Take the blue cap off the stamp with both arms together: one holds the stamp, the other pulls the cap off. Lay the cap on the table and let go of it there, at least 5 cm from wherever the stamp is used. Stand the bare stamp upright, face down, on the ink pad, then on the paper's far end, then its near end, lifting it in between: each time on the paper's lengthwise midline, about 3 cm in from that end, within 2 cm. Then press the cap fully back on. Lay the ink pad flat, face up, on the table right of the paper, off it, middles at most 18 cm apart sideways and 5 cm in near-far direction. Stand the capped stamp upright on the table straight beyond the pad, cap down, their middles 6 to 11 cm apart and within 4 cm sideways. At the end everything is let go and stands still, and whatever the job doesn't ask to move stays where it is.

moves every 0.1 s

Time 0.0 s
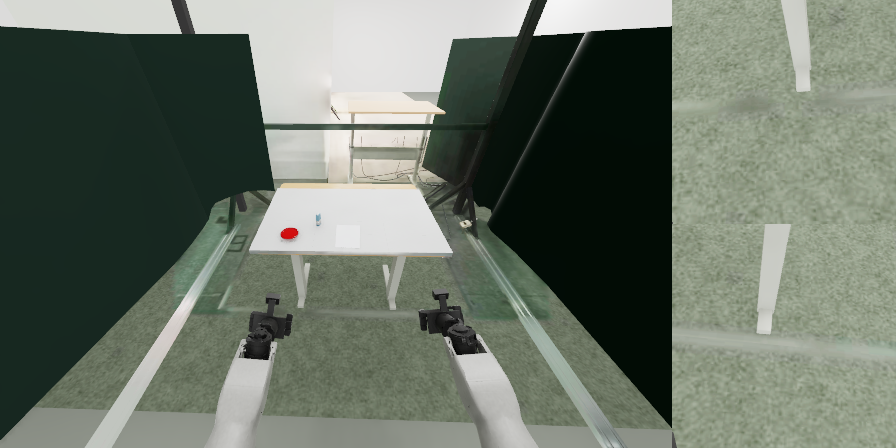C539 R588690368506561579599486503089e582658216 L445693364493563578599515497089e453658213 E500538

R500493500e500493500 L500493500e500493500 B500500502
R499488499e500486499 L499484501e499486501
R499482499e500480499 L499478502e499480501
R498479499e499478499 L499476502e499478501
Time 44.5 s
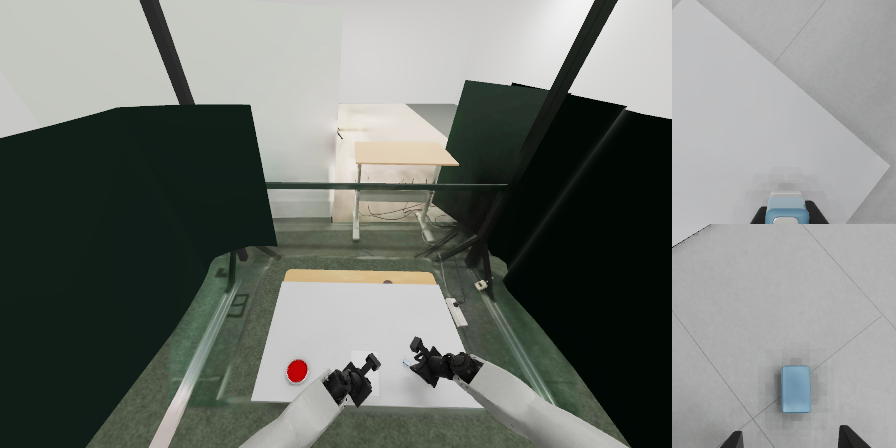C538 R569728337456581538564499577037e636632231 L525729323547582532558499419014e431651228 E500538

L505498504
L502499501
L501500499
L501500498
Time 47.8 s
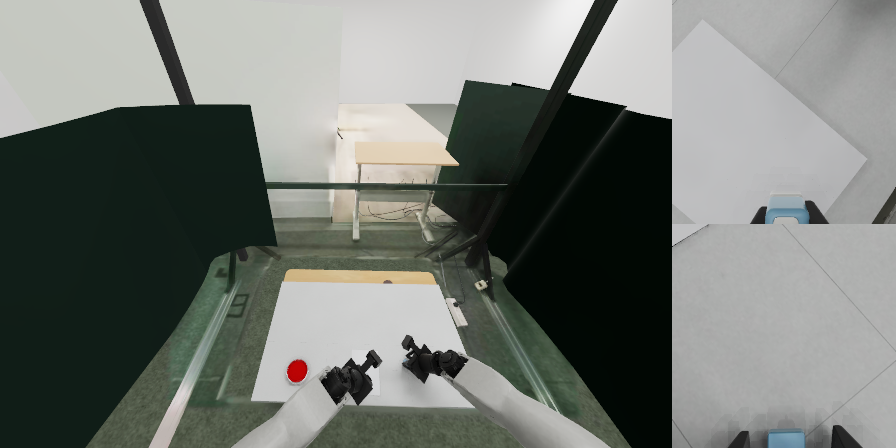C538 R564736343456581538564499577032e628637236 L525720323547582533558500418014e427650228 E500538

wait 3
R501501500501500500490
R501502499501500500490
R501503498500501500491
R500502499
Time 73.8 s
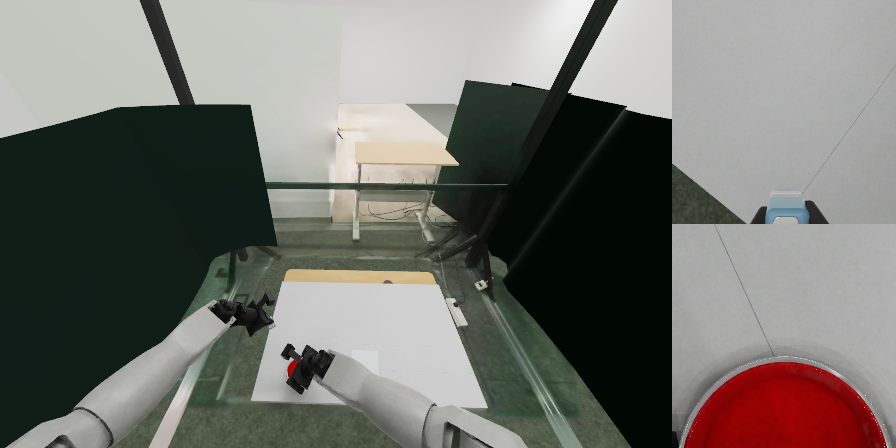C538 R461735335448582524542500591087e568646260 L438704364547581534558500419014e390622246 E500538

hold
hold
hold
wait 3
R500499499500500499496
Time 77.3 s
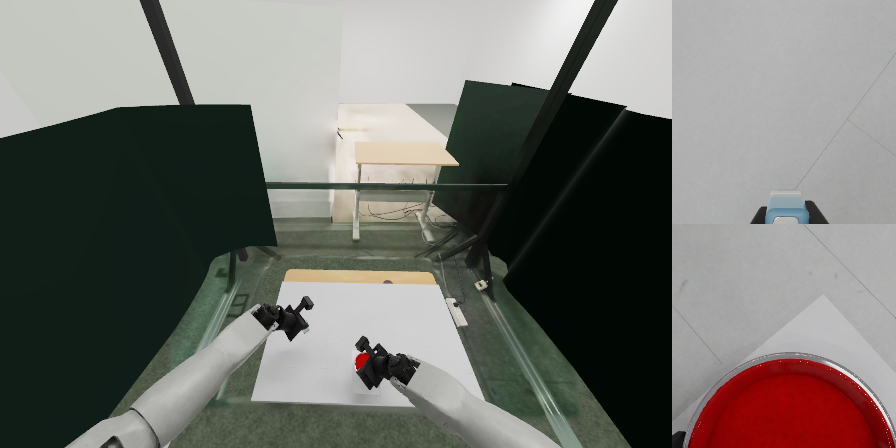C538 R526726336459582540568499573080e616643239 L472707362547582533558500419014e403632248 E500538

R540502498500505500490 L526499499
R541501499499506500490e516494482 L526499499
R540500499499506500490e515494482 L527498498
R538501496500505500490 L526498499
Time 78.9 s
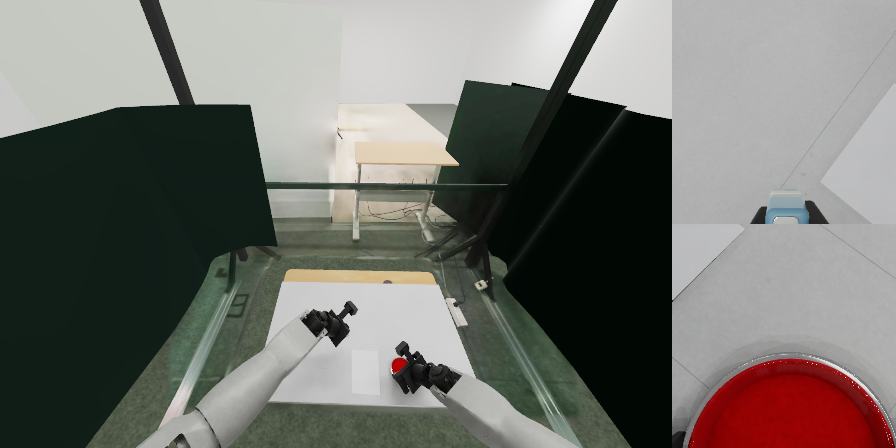C538 R558735336466582545579499561080e626639229 L509709358548581533558499418014e424642251 E500538

R500500502 L510498502
L509499502
R499500501 L509498501
L510498501
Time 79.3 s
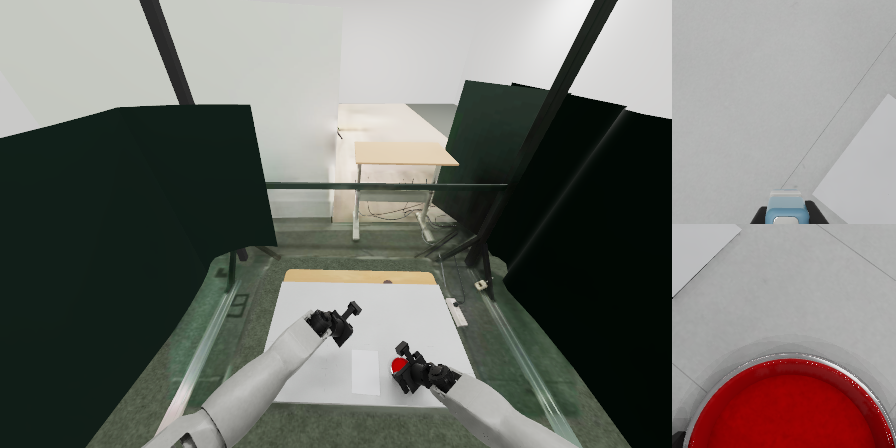C538 R558736337466582546579499561080e626639229 L512709358548581533558499418014e426643252 E500538

R499500501 L508498501
L508498502e502497506
R500501500 L507498502e501497506
L503497503
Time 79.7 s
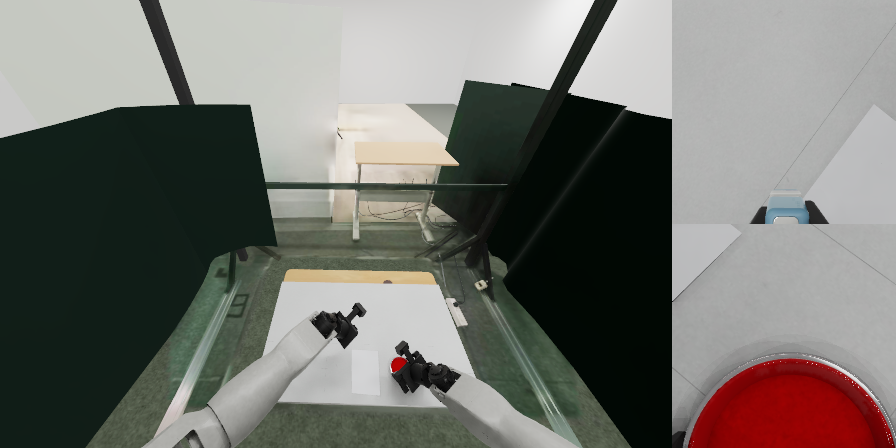C538 R558736337466582546579499561080e626639229 L516709357548582533557499418014e427643253 E500538

L499497504
L499498503
L499498502
L499498502
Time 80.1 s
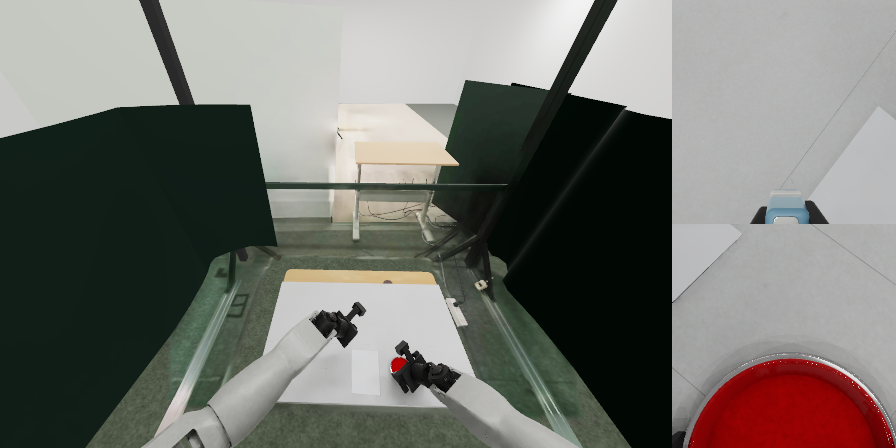C538 R558736337465582546579499561080e626639230 L515709358547582533558500418014e427643253 E500538

L500497502
L500498501
hold
hold
hold
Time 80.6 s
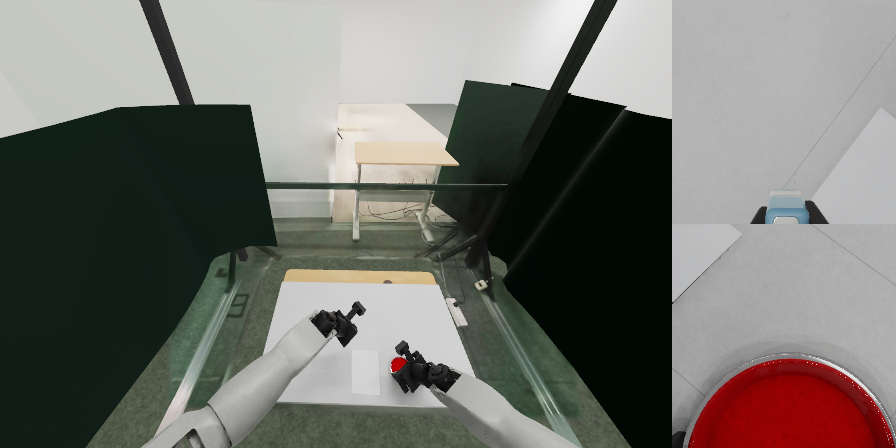C538 R558736337465582546579499561080e626639230 L515709358547581534558500418014e427643253 E500538

R500500499500500500514
hold
R500500499500500500496
R500499500500500500490
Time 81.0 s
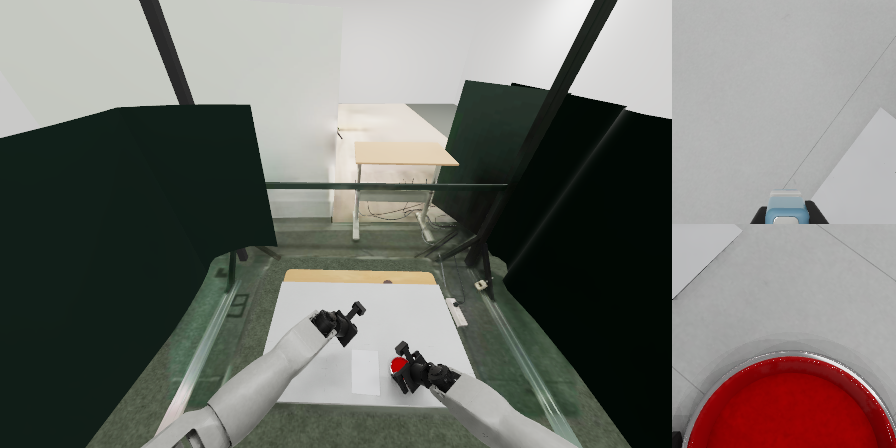C538 R558736337465582546579499561082e626639230 L515709358547581534558500418014e427643253 E500538

R500498500500500500495
hold
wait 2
R500499500500500500508
R500499500500500500508
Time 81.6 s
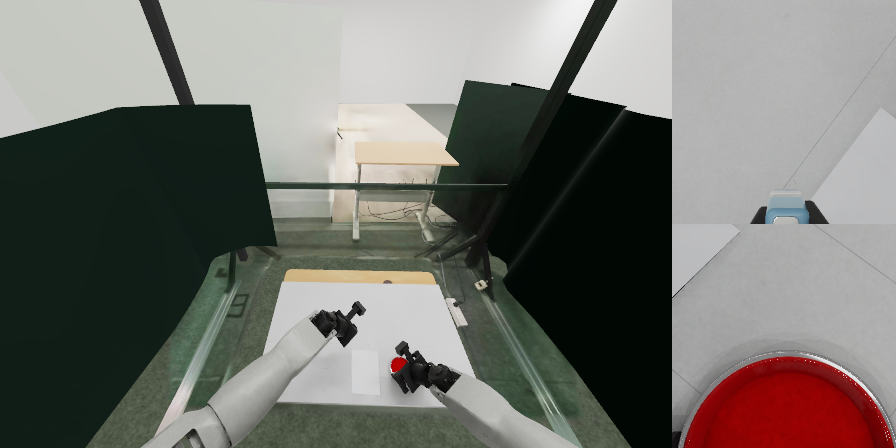C538 R558736337466582546579499561085e626639230 L515709358547581534558500418014e427643253 E500538

R500499500500500500506
hold
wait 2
R503496495
R506492491
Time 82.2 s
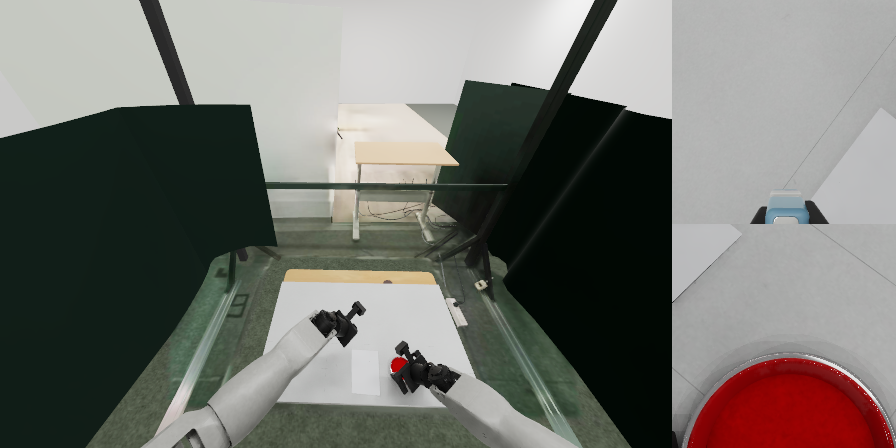C538 R558735336465582546579499562088e627639229 L515709358547581534558500418014e428643253 E500538

R511489487 L515501499
R516488485 L530504498
R515489488 L534504496
R515484486 L538504495
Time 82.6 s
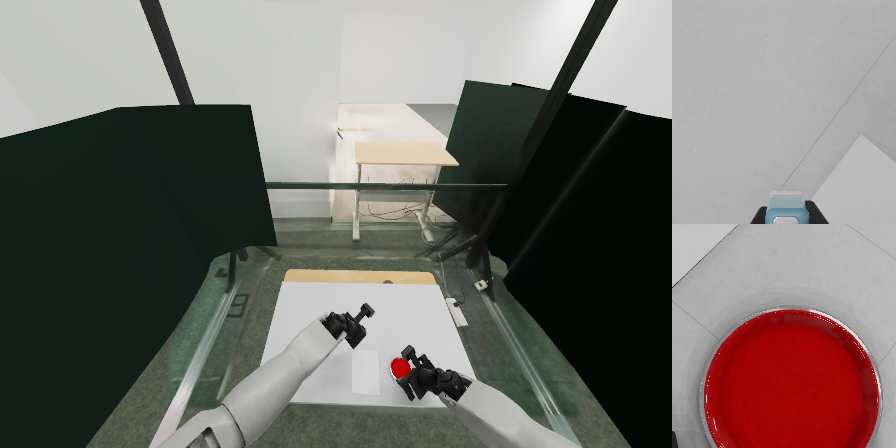C538 R562731331465582546579499562088e633635224 L525711357548581534558500419014e434644254 E500538

R517479483 L536505498
R519477480 L535506500
R526480482 L537505498
R528480484 L540504497
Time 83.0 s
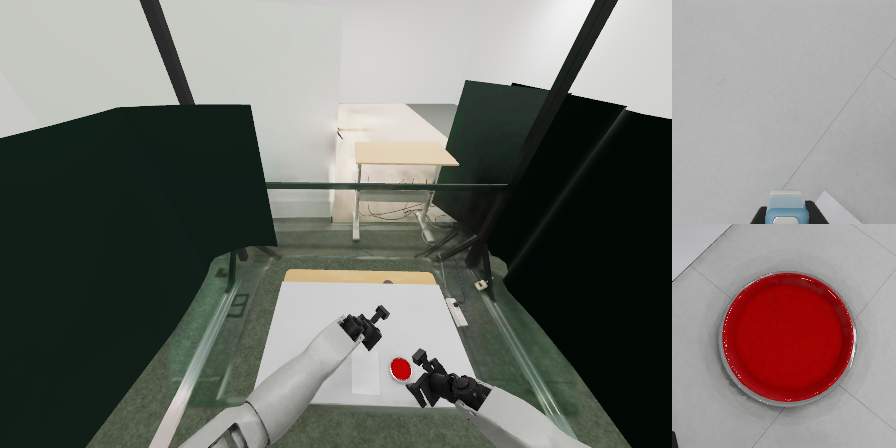C538 R568722324465582546579499562088e641629219 L538714357547581534558500419014e445646256 E500538

R529480487 L539504497
R532481490 L538505498
R535482492 L538506498
R533484494 L534505498
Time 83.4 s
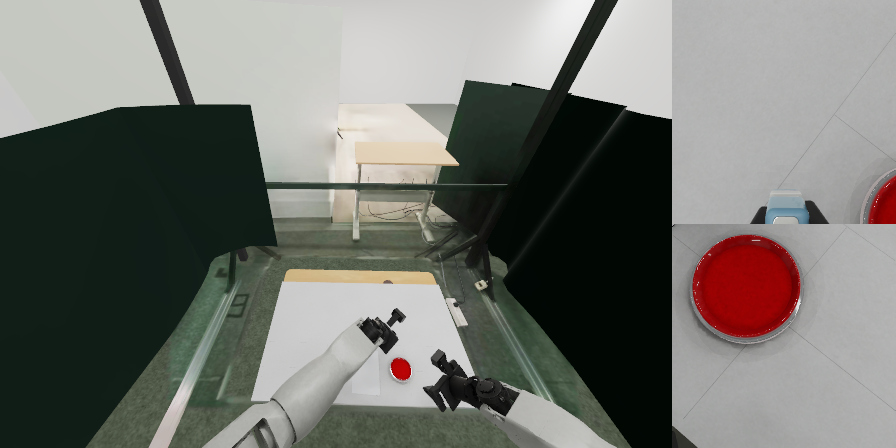C538 R580715321465582546579499561088e650620215 L552717356547582533559500419014e457647258 E500538

R530485495e516479491 L529507498
R524486495e513482492 L523510499
R516492494 L515509500
R509497494 L507510500e508496506
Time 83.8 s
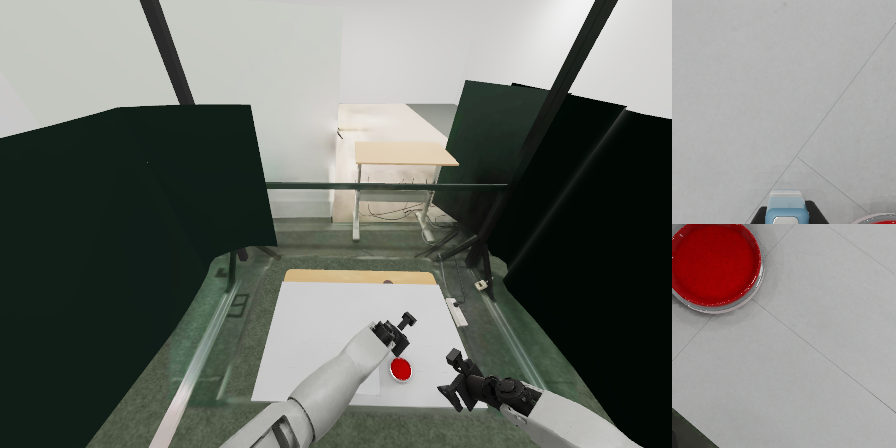C538 R588711320466582546579498561088e655614213 L560721355547582533558500419014e465646259 E500538

R506497498 L503511501e505496506
R504496500 L500510502
R503496501 L499505503
R503497501 L502504501
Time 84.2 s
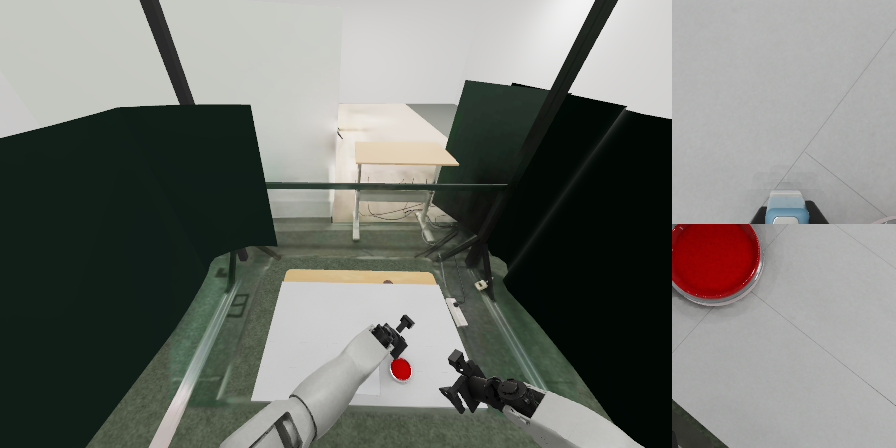C538 R589711319466582546579498562088e656613212 L559726355547582534558500419014e465646260 E500538

R502497501 L503504501
R501498501 L503505500
R501498501 L502505499
R501498501 L502504500
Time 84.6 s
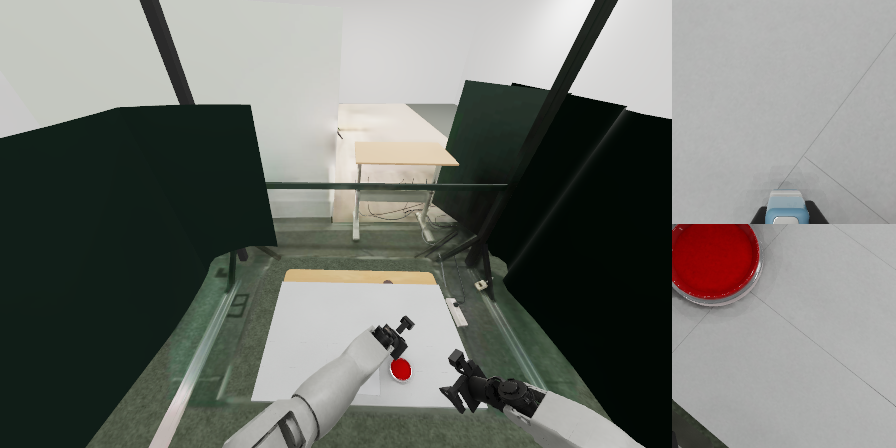C538 R589710319466582546579499561088e656613212 L560728356547582534559500419014e467646260 E500538

R501498501 L501503500
L501502500
L501502500
hold
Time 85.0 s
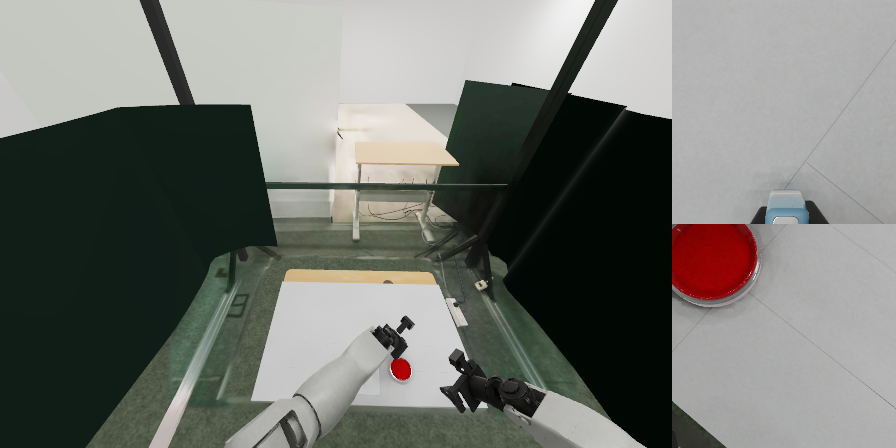C538 R589710319466582546579498561088e656613212 L560728356547581534559500419014e468645260 E500538

L500502499
L499501498
L499501498
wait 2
L500500499500501501508
hold
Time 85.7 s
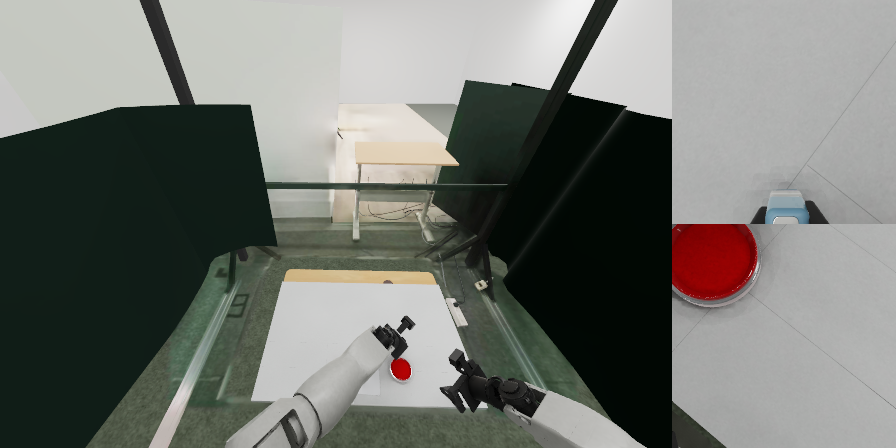C538 R589710319466582546579498561088e656613212 L560728356547581534558501418014e468645261 E500538

hold
hold
hold
L500499500499500500514
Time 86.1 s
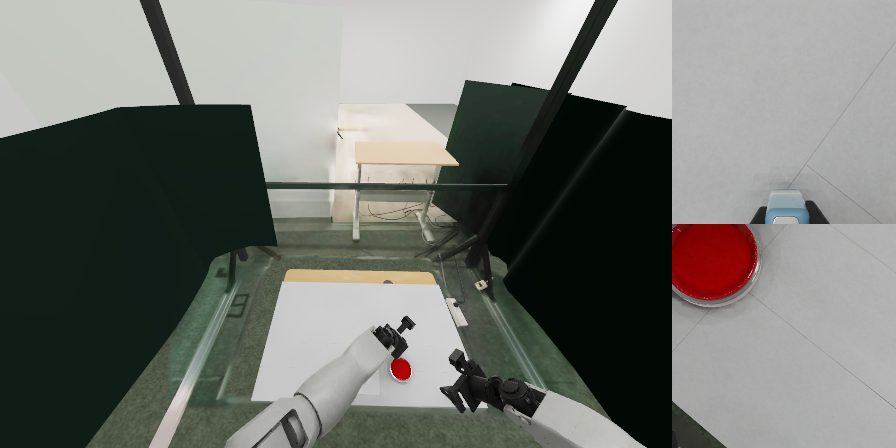C538 R589710319466582546579498561088e656612212 L560728356547581534558501418016e468645261 E500538

L500499499499500500508
hold
L501497501
L501498501
L501498501
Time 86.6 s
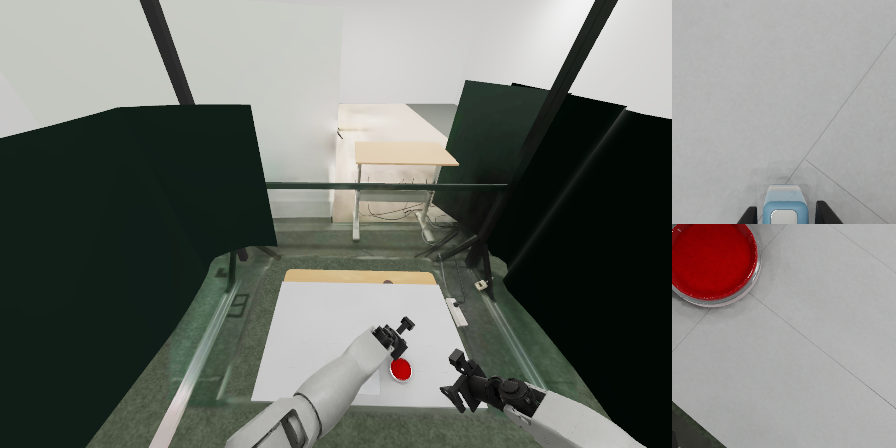C538 R589710319466582546579498561088e656612212 L560729356547582533558500418023e468645261 E500538

L501497501500500499516
L500498501500500499516
L500499501500500500510
hold
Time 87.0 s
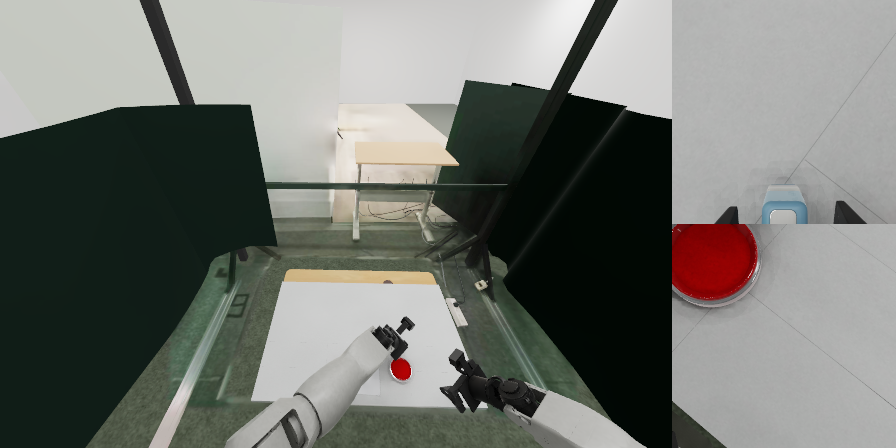C538 R589710319466582546579498561088e656613212 L560729356547582533558500418037e468645261 E500538

hold
hold
hold
L497493498500500500514
L494487496501500500514
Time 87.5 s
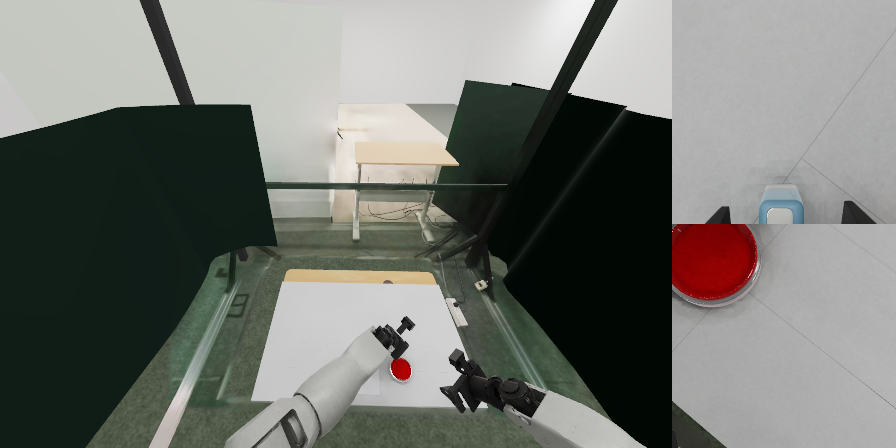C538 R589710319466582546579498561088e656613212 L560727355547582533557500418047e467645260 E500538

L490481493501500500518
L483481491500499500512
L479476488500499500521
L477472487500499501516
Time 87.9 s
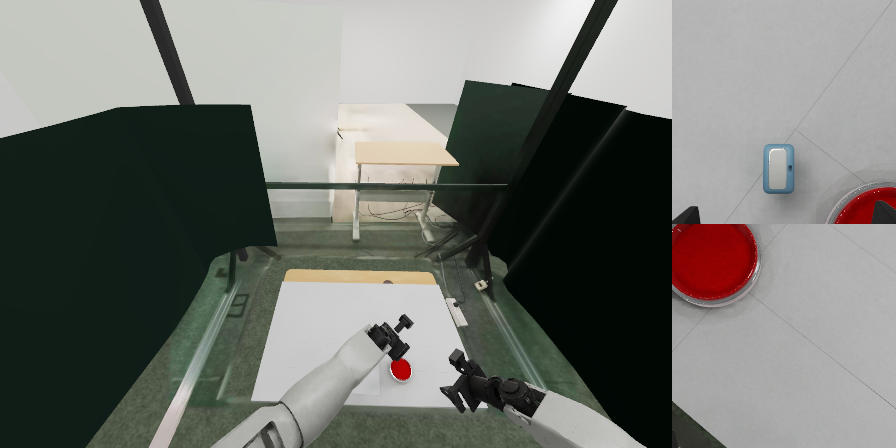C538 R589710319466582546579498561088e656613212 L555718352547581533558500418071e457647256 E500538

L477469486500500501523
L478468486500500500516
L486481492500500500509
L493495497
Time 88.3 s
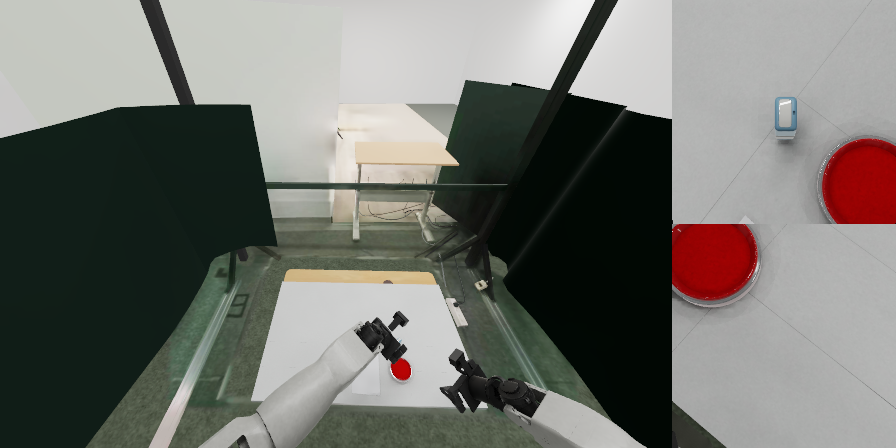C538 R589710319466582546579498561088e656613212 L548708348548581534558500418089e447648253 E500538

L498502498
hold
hold
hold
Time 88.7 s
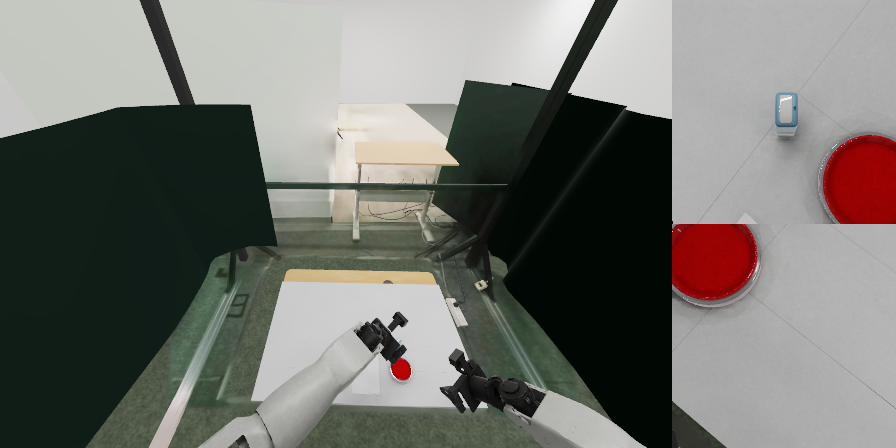C538 R589710319466582546579498561088e656613212 L548708348547581533558500418089e447648253 E500538

hold
hold
hold
hold
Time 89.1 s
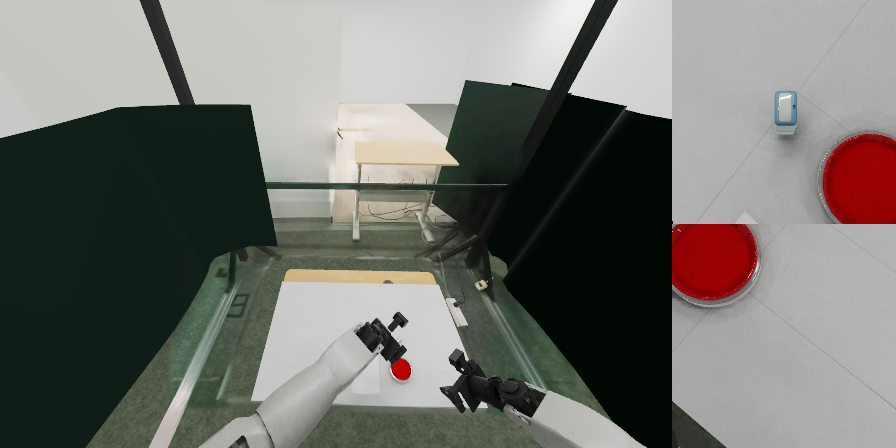C538 R589710319466582546579498561088e656612212 L548708348547582533558500418089e447648253 E500538

hold
hold
hold
hold
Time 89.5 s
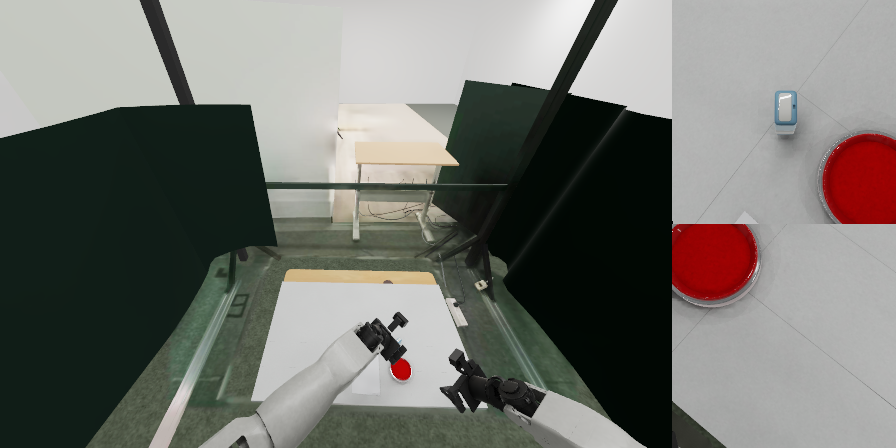C538 R589710319466582546579498561088e656612212 L548708348547582533558500418089e447648253 E500538

done
